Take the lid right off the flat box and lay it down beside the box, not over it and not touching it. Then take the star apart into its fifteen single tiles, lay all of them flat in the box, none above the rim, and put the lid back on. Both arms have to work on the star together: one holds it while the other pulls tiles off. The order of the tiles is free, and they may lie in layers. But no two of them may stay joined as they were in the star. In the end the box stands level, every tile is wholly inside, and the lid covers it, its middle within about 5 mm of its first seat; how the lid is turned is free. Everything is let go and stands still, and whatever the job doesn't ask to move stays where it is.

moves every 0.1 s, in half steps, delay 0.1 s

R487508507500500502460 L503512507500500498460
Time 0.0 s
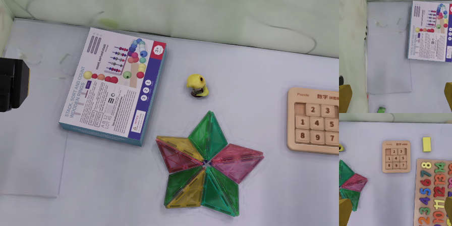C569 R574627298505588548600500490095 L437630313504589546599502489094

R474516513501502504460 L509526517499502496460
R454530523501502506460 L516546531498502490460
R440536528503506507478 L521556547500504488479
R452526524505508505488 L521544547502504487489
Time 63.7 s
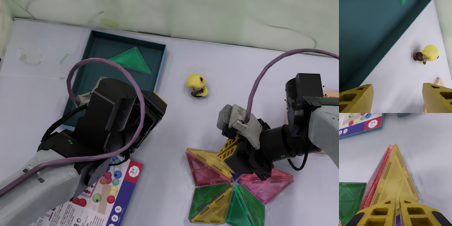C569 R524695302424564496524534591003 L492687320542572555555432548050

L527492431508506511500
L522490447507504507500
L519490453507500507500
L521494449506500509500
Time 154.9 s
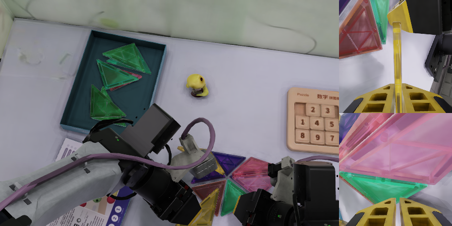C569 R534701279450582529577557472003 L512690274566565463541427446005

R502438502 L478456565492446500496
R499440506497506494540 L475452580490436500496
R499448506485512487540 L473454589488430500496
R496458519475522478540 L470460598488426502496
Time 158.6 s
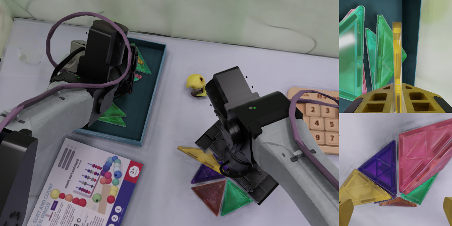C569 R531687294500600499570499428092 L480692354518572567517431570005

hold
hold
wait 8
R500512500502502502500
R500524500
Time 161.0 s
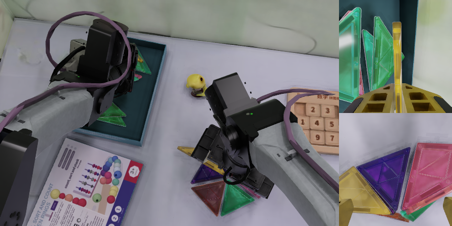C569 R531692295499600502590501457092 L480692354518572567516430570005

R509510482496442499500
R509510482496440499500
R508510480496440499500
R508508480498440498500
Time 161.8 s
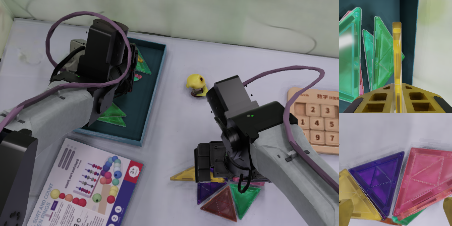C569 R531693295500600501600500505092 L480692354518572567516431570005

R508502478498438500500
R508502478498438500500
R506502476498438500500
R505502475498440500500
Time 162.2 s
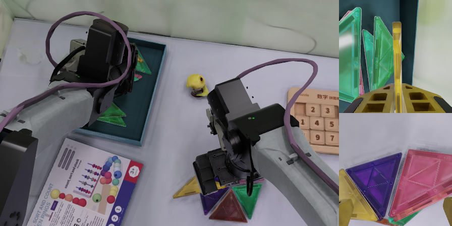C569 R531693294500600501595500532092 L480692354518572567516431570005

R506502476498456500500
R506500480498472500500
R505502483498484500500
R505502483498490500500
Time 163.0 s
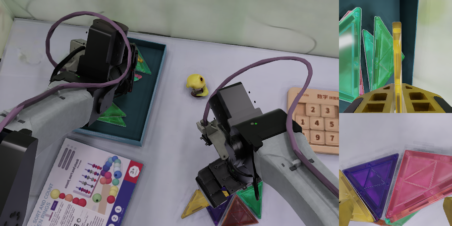C569 R532694293500600501585500552092 L480692354518572567516431570005

R501500494
R499500496
R499500496
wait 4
L500500500500500500514
L500500500500500500512
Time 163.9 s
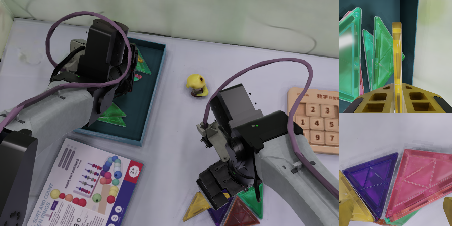C569 R532694292500600500585500553092 L480692354518572567516431570007

L500500500500500500509
hold
hold
hold
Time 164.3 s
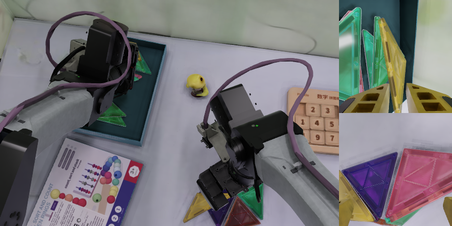C569 R532694292500600500585500553092 L480692354518572567516431570016

R500486500500506500500 L499496494
R500474502500512500500 L496492489
R500452502502512500500 L494484479
R498432509504508501500 L492476471
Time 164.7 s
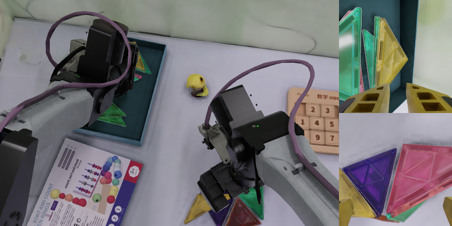C569 R533693290501600498586500551092 L480692354518572567516431570016

R501434516520518519460 L491456465
R505446517536530536460 L492436467
R519474515547542552460 L501440465506512501534
R523496522555548561460 L511454461506524501534
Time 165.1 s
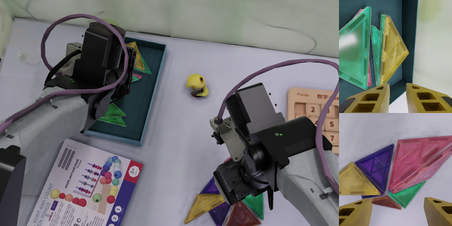C569 R536684288489599511592505540043 L479686350519571567517430569032

R517508537562550567464 L535478448505546503517
R510506553571548572483 L557488438507564505500
R500500563575544569500 L576490430509580504500
R495492566575540563500 L586486430513588504500
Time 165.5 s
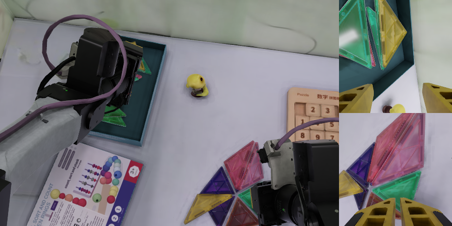C569 R543692284469586540595527514004 L485686342533572561536431562050

R487472568560524545500 L591482431517592503500
R488456563544512528500 L592482429518594500500
R492444563536504515500 L591488425516596501500
R495456548526500509500 L589492426516596501500
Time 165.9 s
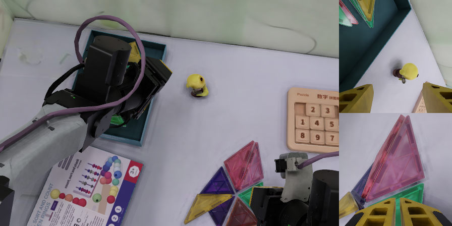C569 R542693288461572558591541510004 L498685333556570545560428536050

R499466537519500504500 L590494427515596501500
R500472531515500503500 L590496429515596501500
R499474527515500501500 L590496427515596501500
R500478522513500502500 L585498424513594502500
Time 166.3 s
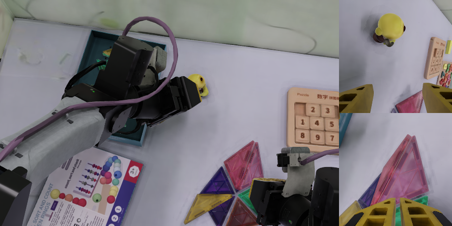C569 R541690291460568561590542512004 L512686323570569519570429500050

R501482516508500500500 L581502423513594502500
R502488510 L576506422511594502500
R501492506 L569512423508590500500
L561516425506586501500
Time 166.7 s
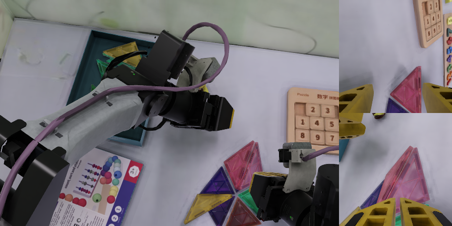C569 R541689292459566563590542514004 L525687316571570495565432467050

L543518437502570502500
L528518448500558502500
L509508462498538500500
L499500474496522499500
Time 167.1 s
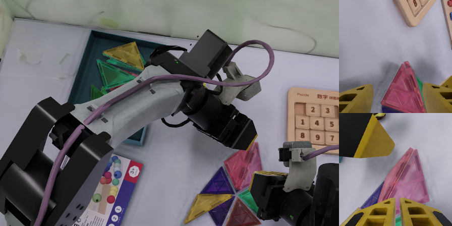C569 R541688293459566564590542514004 L534691309564573474551435444050

L494494481495510497500
L498490488495506497500
L500490490495504497500
L500490492493502497500
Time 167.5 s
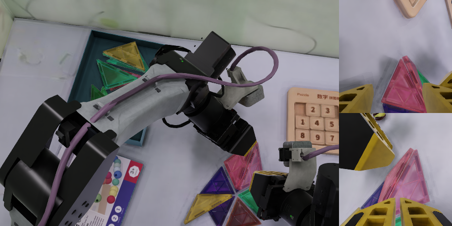C569 R541688293459566564590542514004 L533692307561573470548436440050

L503490493495500497500
L504490497
L502494500
L502496500
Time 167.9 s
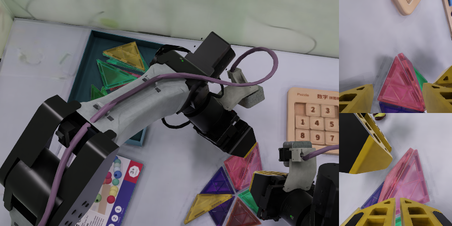C569 R541688293459566563590542514004 L533691306562572469547434441050

L500496502
L500496502
hold
hold
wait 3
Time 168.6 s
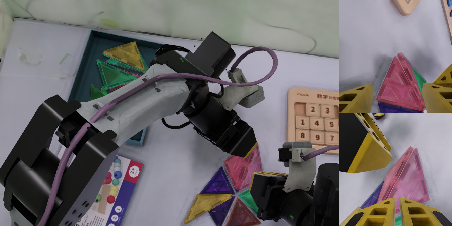C569 R541689292459566563590542513004 L533691306562572468547434442050

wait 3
R500510502502498500500
R500516502502496500500
R498518502502494500500
R496520501504494499500
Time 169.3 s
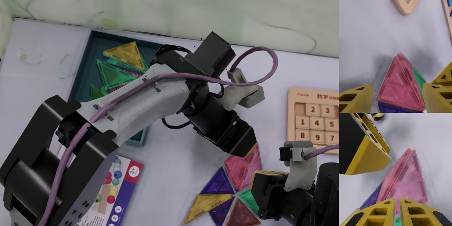C569 R542689293460566564590542513004 L533691306562572468547434442050

R493522497504494499500
R493522495504494501500
R493522495504494501500
R493522495
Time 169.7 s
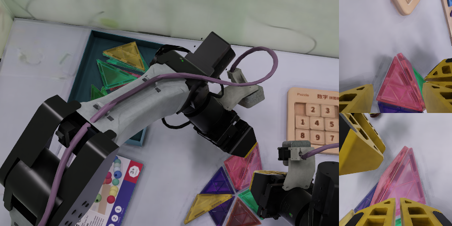C569 R542692294460566563590542514004 L533691306562572468547434442050

R495518495
R495512495
R495508493
R494510491
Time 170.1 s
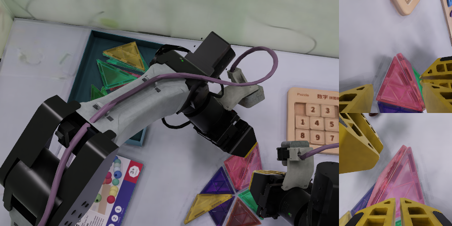C569 R542693294459566563590542514004 L533691306562572468547434442050

R494512491
R494510491
R494510491
R495504495
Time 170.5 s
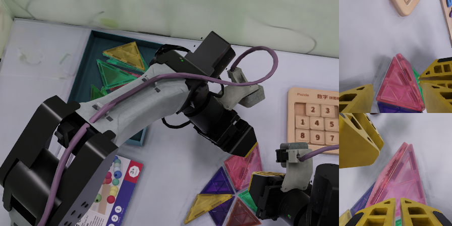C569 R541694293458566563589542515004 L533690306562572469547434442050

hold
hold
hold
hold
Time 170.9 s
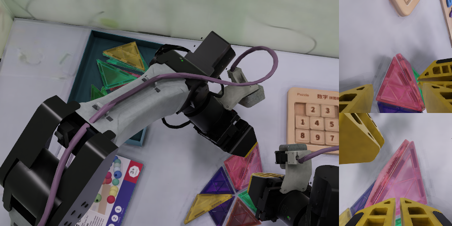C569 R541694293458565563589542516004 L533690306562572469547434442050

hold
L503508495502498498500
L504516489503496495500
L505520485503496493500
L505520485501496496500
L513518491
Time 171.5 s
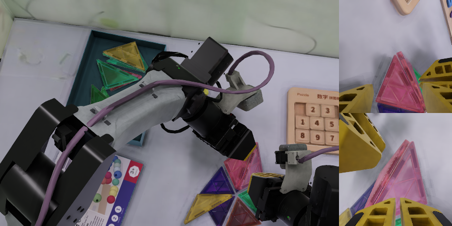C569 R541694293458565563589542516004 L533692305564571471547434441050

L515516495
L515516495
L509518494
L505520495
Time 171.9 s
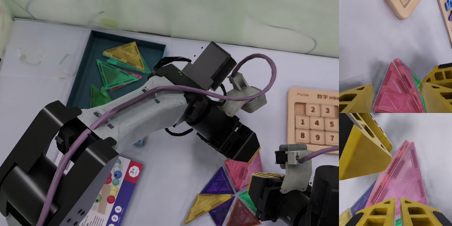C569 R541694293458565563589542516004 L536692305566570472545434441050

L501522496
L501522496
L501522494
L501522494
L499522494
L499522494
L499522494
L499522494
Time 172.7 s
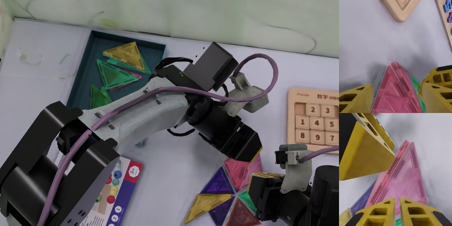C569 R541694293458565563589542516004 L537692305567569473545433441050

L497520496
L495516497
L496508499
L498504498
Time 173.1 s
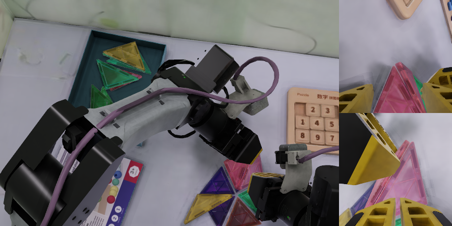C569 R541694293458565563589542516004 L537694304566570472546433441050

hold
hold
L498502500500500500489
L496504503500500500489
L498502502500500500468
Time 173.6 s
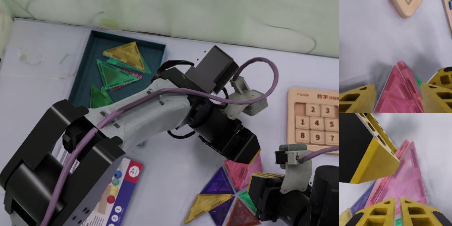C569 R541694293458565563589542516004 L536695304565570472546433442039

L498502502500500500474
L498500502500500500485
L498500502500500500485
L498500502500500500485
R500504502 L497494505
R498506502 L497490507
R496508503 L497488507
R496506503 L498482511
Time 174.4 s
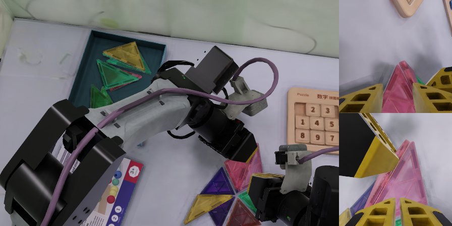C569 R541694293458565563589542516004 L536695304565570472547433442029

R496506503 L498478513
R498504500 L498474513
R498504500 L500476512
R498504500 L502476512
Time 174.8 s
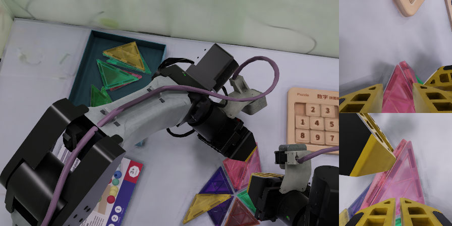C569 R541695293458565563589542516004 L536695305564571471548434442029

L502478510
L504478509
L504478509501500494490
L506476509501500494490
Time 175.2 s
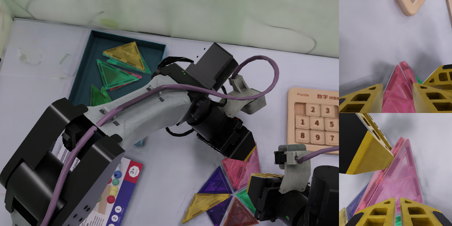C569 R541695293458565563589542516004 L535695305563572471548434442029

L506478509501500494490
L507480505501502494490
L506484501
R497502496 L506488499
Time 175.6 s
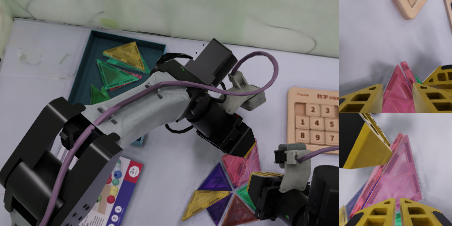C569 R541695294458565564589542516004 L535693306564572472548435442029

R497502496 L506490499
R497502496 L506490497
R499502496 L506490499
R499502496 L506490499
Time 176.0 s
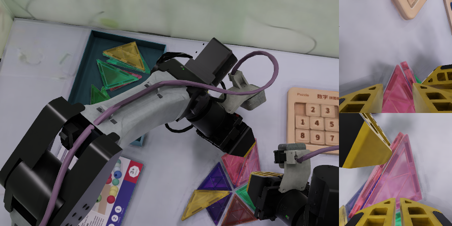C569 R541695294458565564589542516004 L535693306564571472547434441029

R499502496 L506490499
R499502496 L506492497
L506492497
R499502496 L506492499
R499502496 L506494497
L506494499
R500502498 L504494499
R500502498 L504494501
L502496502
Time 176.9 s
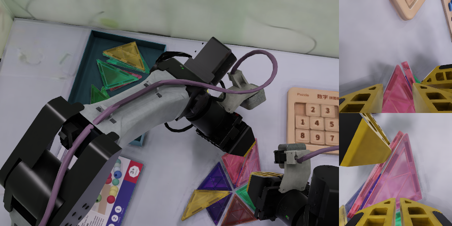C569 R541695293458565564590542516004 L535693306564571471547434442029

L502496502
L502496502
L501492504
L499486506
L499486506
L501488504
L498496500
R500488512508500498500 L484516499502496512490
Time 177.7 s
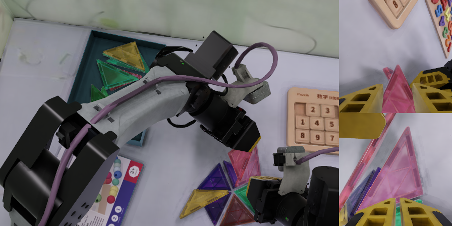C569 R541697292458567561589543514004 L538688307569566470541430442029

R501486514510500498500 L477526498503496516490
R501486514510502498500 L476528501505494517490
R503488514508502498500 L476530501505494517490
R505488513508502498500 L478530502505496517490
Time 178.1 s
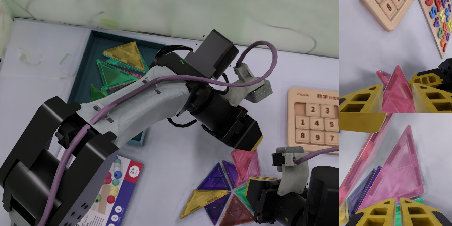C569 R540696292457567561589543515004 L538687307570565469540429442029

R506492509506502497500 L483526505505496515490
R505494507 L487520505504496511490
R505496505 L490516502502498510490
R503500504 L494510501
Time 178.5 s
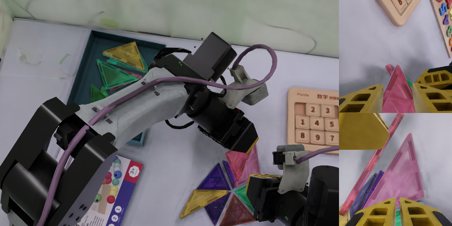C569 R540695293458566563589542516004 L536690307567569471545432442029

L498504500
hold
hold
hold
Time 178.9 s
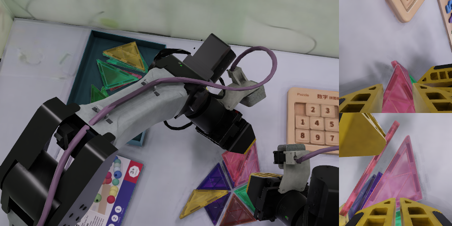C569 R541695293459566563590542516004 L535691307565571472547434442029

L502498502
L502498502
L502498502
L504498501
L504498501
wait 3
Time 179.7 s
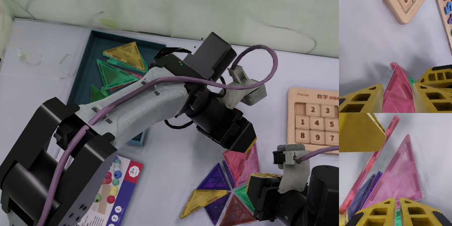C569 R541695293459566563590542516004 L535690307565571472547434442029

hold
L495492507
L491480516
L487478515
L482486512
L475496507
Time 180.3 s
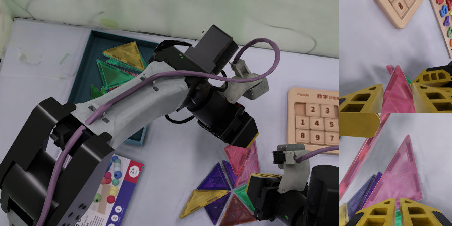C569 R541695293459566563590542516004 L535687310565571473546434440029

L476494505
L481490506
L485488505
L491490504
